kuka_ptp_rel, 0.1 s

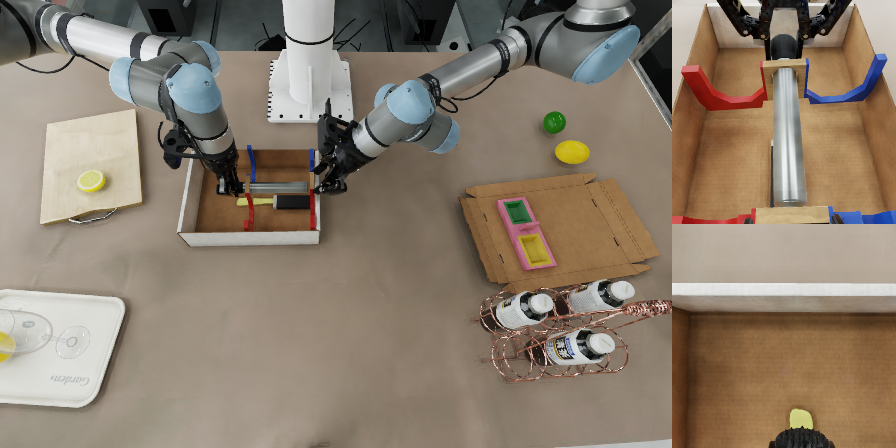R joints 32 -64 106 -92 109 157, 406 -195 87, 0 0 -100, -100 2 0, 35. L joints -31 -125 -87 -136 -120 8, 411 9 113, -2 -57 -82, -100 2 0, 54. Camera 855 -9 799, -43 7 -90, 6 100 5

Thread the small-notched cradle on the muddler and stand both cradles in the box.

R: GRIP(0.0)
L: GRIP(13.7)
